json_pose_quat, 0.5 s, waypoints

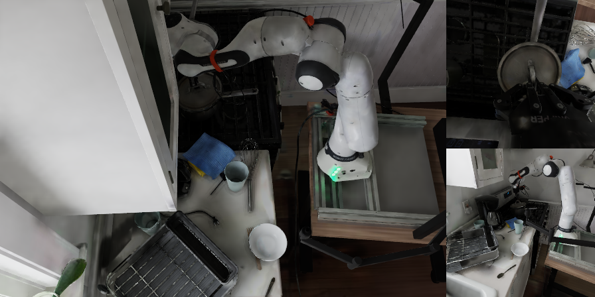R 579 -183 192, -16 -2 -99, -24 97 1, 12. Camera 399 749 1418, 4 -47 -88, -100 -7 0
{"arm": {"position": [0.579, -0.183, 0.192], "rotation": [0.080, 0.120, -0.990, 0.003], "gripper": 0.012}}

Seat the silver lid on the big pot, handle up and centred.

{"arm": {"position": [0.591, -0.182, 0.173], "rotation": [0.073, 0.123, -0.990, 0.008], "gripper": 0.000}}
